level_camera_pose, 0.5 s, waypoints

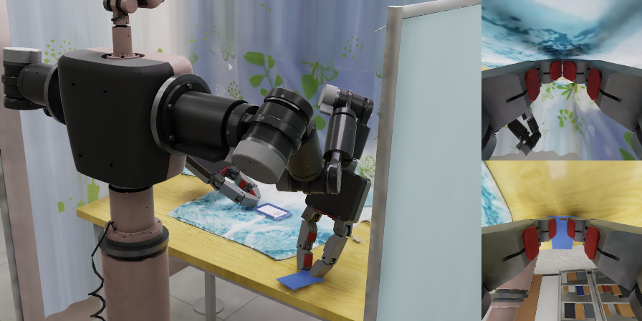R 169 736 1300, -32 91 -26, 62 -1 -79, 27. L 53 733 1717, 76 50 -41, 47 1 88, 3. Camera 752, 0 33 95, 100 0 0
R542684575468591474562499421027 L513683679576550459547501588003

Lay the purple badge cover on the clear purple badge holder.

R541684574468590470566498425026 L513684679576551459547500588003
